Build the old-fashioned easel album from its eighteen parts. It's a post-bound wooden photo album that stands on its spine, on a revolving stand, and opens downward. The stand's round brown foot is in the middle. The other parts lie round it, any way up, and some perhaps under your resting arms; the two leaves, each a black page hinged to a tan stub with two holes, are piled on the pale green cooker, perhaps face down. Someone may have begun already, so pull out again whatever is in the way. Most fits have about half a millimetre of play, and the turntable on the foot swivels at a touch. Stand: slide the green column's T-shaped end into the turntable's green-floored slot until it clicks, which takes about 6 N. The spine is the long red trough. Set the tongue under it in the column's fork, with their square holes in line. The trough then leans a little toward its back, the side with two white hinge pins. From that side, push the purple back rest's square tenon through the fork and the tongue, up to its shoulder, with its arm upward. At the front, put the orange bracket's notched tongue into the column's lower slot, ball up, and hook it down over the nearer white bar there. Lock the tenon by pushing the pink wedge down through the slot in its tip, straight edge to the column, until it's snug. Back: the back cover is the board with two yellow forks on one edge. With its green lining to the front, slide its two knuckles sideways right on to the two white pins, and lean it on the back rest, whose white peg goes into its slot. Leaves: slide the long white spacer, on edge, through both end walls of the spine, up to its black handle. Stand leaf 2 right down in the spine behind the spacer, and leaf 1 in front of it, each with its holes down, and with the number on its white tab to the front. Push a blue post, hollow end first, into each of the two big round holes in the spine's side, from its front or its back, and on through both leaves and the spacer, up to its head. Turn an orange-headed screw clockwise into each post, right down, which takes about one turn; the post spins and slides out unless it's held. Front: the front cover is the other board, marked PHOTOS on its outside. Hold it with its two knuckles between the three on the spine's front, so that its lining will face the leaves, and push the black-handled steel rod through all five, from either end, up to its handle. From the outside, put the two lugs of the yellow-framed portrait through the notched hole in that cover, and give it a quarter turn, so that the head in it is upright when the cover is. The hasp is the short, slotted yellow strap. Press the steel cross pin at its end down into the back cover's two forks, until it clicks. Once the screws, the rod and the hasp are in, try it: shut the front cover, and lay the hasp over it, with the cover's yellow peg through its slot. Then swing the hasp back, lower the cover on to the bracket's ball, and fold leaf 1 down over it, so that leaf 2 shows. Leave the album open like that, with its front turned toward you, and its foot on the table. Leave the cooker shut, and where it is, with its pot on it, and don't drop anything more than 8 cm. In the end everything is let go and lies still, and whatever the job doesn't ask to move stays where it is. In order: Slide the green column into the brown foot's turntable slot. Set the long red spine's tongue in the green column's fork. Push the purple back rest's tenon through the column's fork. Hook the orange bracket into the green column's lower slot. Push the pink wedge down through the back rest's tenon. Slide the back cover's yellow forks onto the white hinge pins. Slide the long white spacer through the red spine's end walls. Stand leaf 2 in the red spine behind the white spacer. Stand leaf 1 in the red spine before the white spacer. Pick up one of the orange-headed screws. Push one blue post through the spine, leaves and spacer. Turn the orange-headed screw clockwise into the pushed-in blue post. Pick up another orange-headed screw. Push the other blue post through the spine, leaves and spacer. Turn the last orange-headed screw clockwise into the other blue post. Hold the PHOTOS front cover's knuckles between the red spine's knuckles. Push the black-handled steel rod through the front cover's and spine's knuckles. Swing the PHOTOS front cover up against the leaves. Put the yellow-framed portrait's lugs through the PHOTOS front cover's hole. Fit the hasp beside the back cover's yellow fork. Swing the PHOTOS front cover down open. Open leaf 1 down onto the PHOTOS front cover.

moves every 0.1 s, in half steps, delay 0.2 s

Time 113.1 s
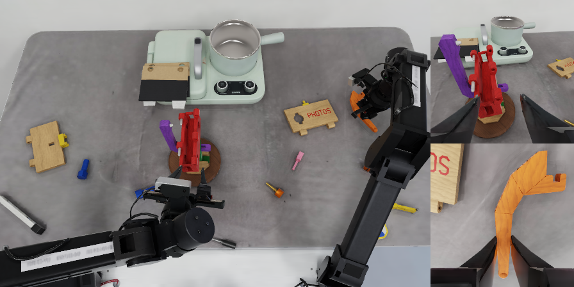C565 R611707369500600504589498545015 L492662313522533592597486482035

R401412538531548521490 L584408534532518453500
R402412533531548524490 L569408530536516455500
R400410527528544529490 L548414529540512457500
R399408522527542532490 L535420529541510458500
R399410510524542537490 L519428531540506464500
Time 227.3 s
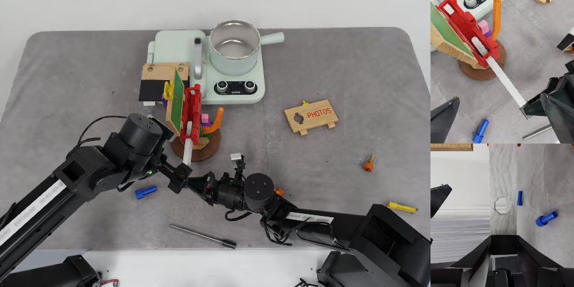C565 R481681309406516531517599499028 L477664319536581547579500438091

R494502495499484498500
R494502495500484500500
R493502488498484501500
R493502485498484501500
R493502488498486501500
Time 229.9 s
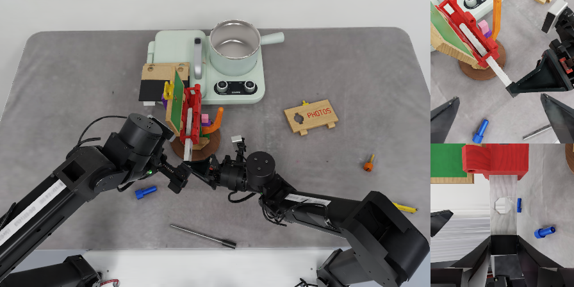C565 R482681320406517529518598499028 L477664319536581547579500438091

R493502500500486500500
R492502499500486500500
R490502490498486501500
R490500487498486501500
R491500489498486501500
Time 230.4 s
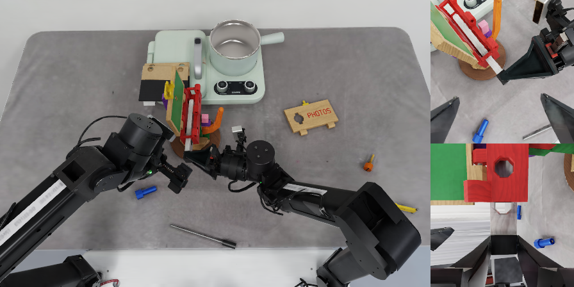C565 R482681325406517529518598499028 L477664319536581547579500438091

R492502493498486501500
R492502486500486503500
R491502485501486502500
R490500487500486500500
R491500492498488501500
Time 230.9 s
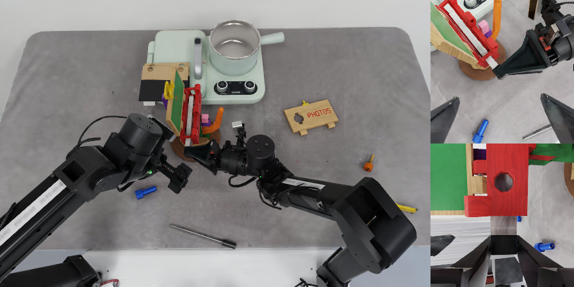C565 R482681327405517528517598499028 L477664319536581547579500438091

R491502485498486501500
R491502479500486503500
R490502477500486503500
R490500477498488501500
R490500475498488501500
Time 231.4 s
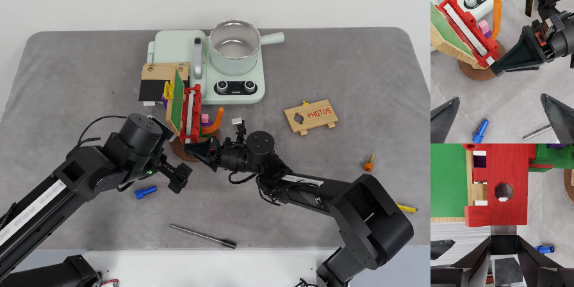C565 R482681329406517528517598499028 L477664319536581547579500438091

R492502476498488501500
R492500476498488501500
R492500476498488501500
R492502476498488501500
R492502476498488501500
R492500476498488501500
R492500476498488501500
R492502476498488501500
R493500480498488501500
R492500486498488501500
R491500489498488501500
R491500489498488501500
R490500487498486501500
R490500487498486501500
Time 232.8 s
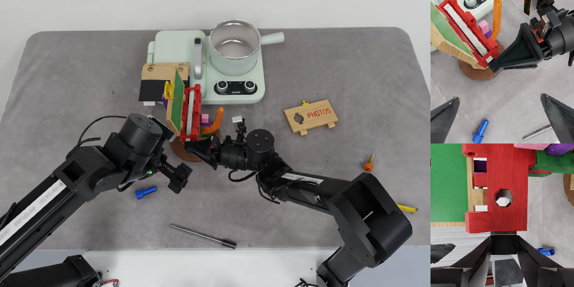C565 R482681331406517529518598499028 L477664319536581547579500438091

R491502485498486501500
R491502479501488502500
R490502477501488502500
R490500477501488502500
R491500479500488503500
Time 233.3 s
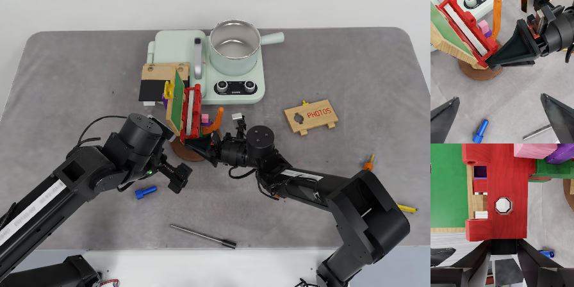C565 R482681333406517528518598499028 L477664319536581547579500438091

R491500479498488501500
R490500477498488501500
R490500477498488501500
R490500477498488501500
R490502477498488501500
R491500479498488501500
R493502480498490501500
R493500480498490501500
R493500480500490500500
R493502480500490500500
R493502480498490501500
R493500480500490503500
R493500480500490503500
R493500480500490503500
R493500480498490501500
R493500480498490501500
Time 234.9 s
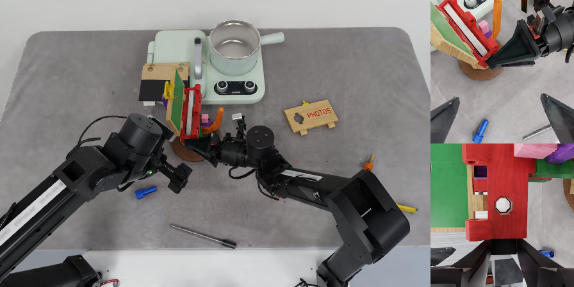C565 R482681332406517528518598499028 L477664319536581547579500438091

R492500476498488501520
R492500470498486501520
R492500470498486501512
R493498475498488501500
R493498478500490503500
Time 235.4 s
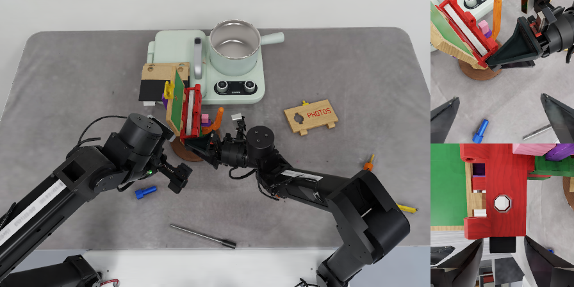C565 R482681331405518527518598498047 L477664319536581547579500438091

R491498479501490502500
R491498479501490502500
R493498480501490502500
R494498482501490502500
R494498482501490502500
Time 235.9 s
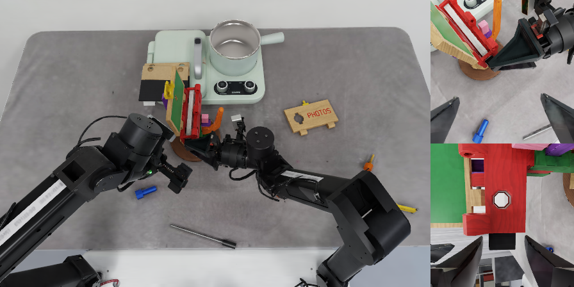C565 R482681331405517526518598499047 L477664319536581547579500438091

R494498482500490503500
R494498482500490503500
R493496480500490503500
R494498482500490503500
R494498482500490503500
R494498482500490503500
R494498482498490501500
R494498482498490501500
R495500486500494500500
R494498489
R494498489
R496498488
R496498488
R510494474501496502540 L497516520506508505460
R527490459501496502540 L495534539512518509460
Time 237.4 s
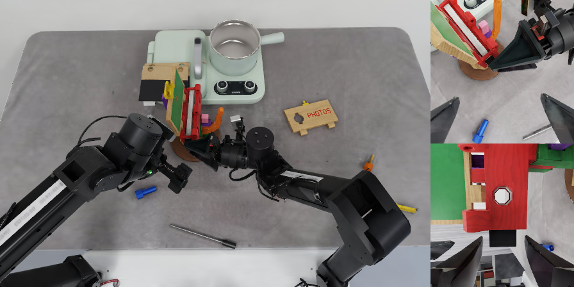C565 R482681330405517524518598499047 L477664319536581547579500438091

R548482468518496497529 L484552571523532510460
R563478480532496493510 L479556591533544510470
R552488495556496485500 L472544605549552505483
R535496503573494480500 L469530610563556500495
R530498510583494474500 L464510601571552501500
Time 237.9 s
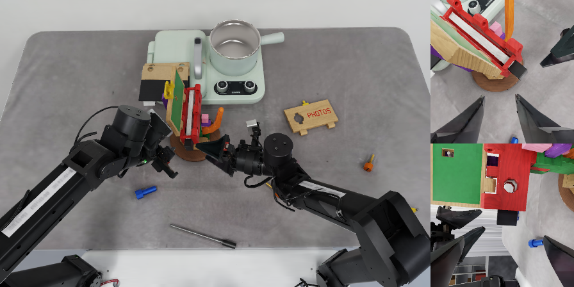C565 R494678326406517529522596516090 L471676335542574553562519424028

R533492513586496471500 L464498588575548503500
R532490516587498469500 L465490570579544507500
R535492519586500467500 L464490558580540512500
R535494519582502465500 L471492545579534517500
R532492518577502466500 L474496535580530522500
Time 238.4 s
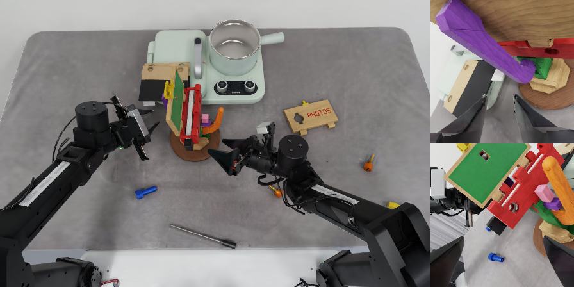C565 R502678330410517540542560568090 L460680354561541568535563431028

R527492515567502469500 L488508524577528524500
R523494513556502472500 L499516518575524526500
R516492508543500477500 L519528508565518523500
R512494506534500482500 L531536504557514519500
R506496501520498490500 L539538498544510514500
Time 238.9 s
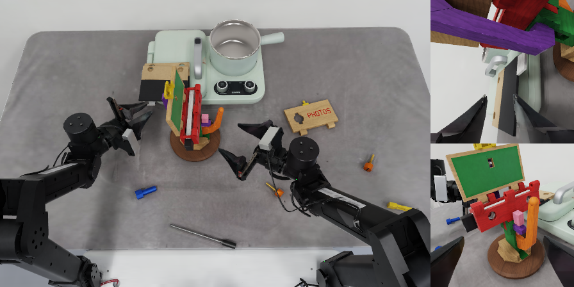C565 R509678336416516552554511583090 L457685361570512571510596474028

R499498496508498497500 L541540494533508510500
R495498494 L535532493522504506500
R494498492 L525528493514502505500
R494498492 L512514496507500502500
R494498492 L503510498
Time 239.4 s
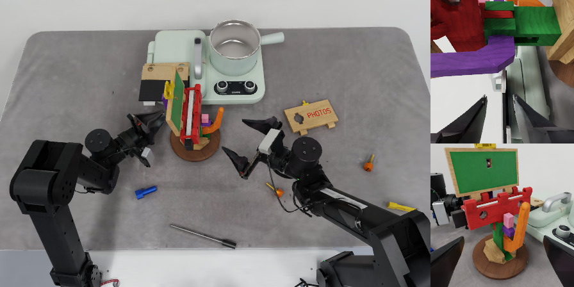C565 R511678337418516555556501583090 L466694360574500567501600499028

R493498490 L500508497
R493498490 L500510497
R494498492 L500512497
R494498492 L499512498
R494498492 L499512498
R494498492 L500510497
R494498492 L500512497
R494498492 L499512498
R495500494 L498512497
R498500494 L499512496
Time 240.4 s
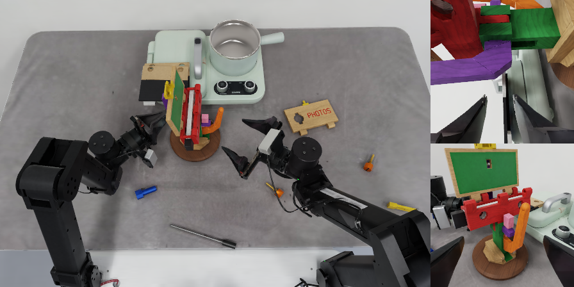C565 R510678337418516554555501583090 L466694360574499567500600501028

R499498496 L499512496
L499512496
L498512497
L498512497
L499510498
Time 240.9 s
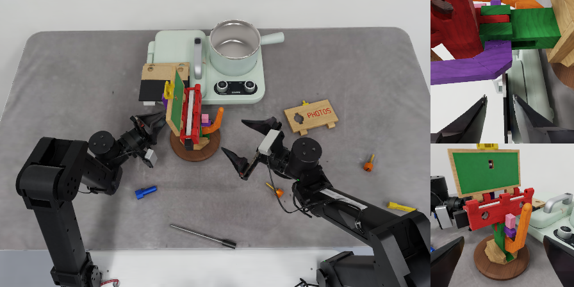C565 R510678337417515554555501583090 L466694360574499567500600501028

L499510498
L499508498
L499508498
L499508498
L511508511
L522508526497498500500
L519508521
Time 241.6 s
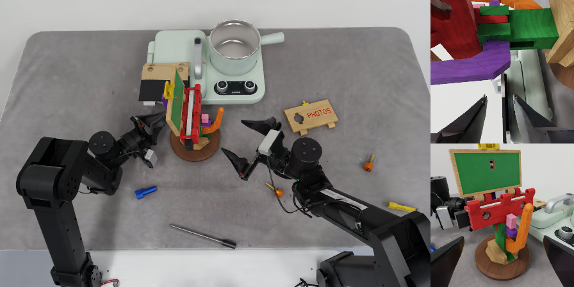C565 R510678336417515554554501584090 L467694361574499567500600501028

L516508518
L517506519
L517506519
L515508516
L510508510
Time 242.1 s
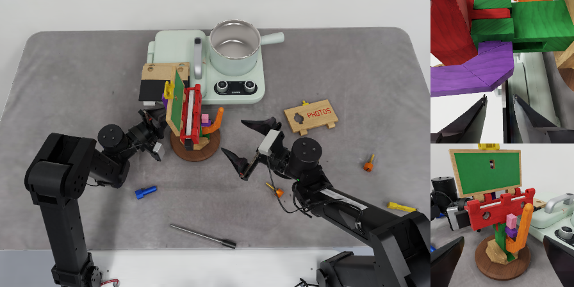C565 R510678336417515554554501584090 L472694366573499568501600501028

L509508508
L510508510
L511508511
L511508511
L506508508
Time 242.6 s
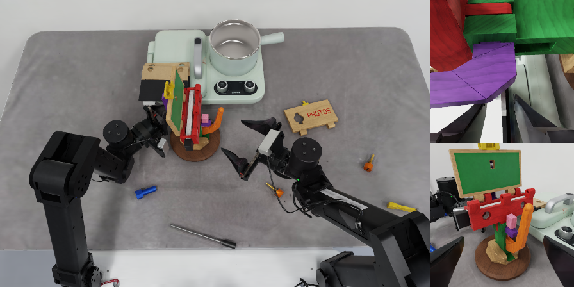C565 R510678336417515554554501584090 L474694369573499568500600501028

L502508503
L501508502
L500506500
L500506500
L502506499
L502506499
L500506500
L500506500
L500506500
L500506500
L500506500
L500506500
L500504500
